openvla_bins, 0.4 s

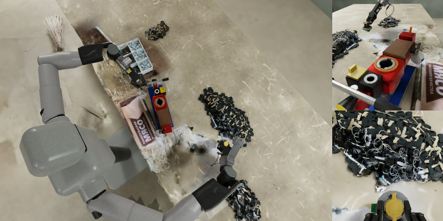R 342 196 944, 29 -36 89, 88 47 -9, 32. L -142 -149 1005, 64 73 25, -71 68 -18, 25. Camera 1046, 1 -24 -97

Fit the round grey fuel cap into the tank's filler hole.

127 126 118 128 128 128 0 128 128 128 128 128 128 94
